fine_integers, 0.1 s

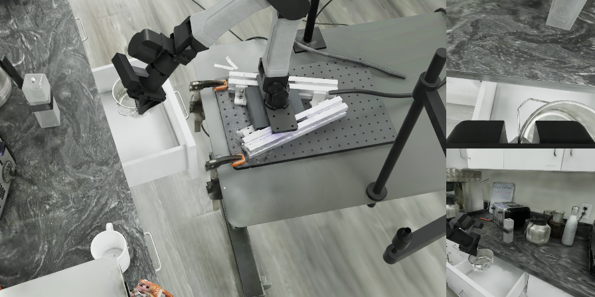R 357 3 202, 66 16 -73, 27 -96 3, 4. Camera 321 874 1334, -11 -53 -84, -98 19 0
35723,350,20225,-28328,-4006,-11172,351

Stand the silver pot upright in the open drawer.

35129,283,15054,-28584,-3845,-10437,0
